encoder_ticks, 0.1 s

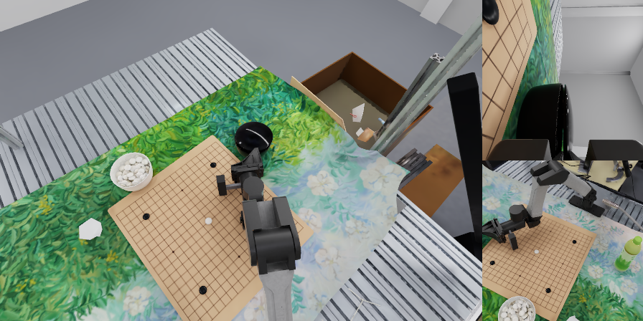R joints -30 140 61 75 -1 -90, 475 -319 60, 87 -48 -6, 6 -2 100, 6. Camera 150 -2 805, 39 -30 -87, -61 -79 0
1710,3640,2739,2906,2040,1019,6

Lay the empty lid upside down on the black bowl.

1710,3634,2738,2897,2041,1021,19
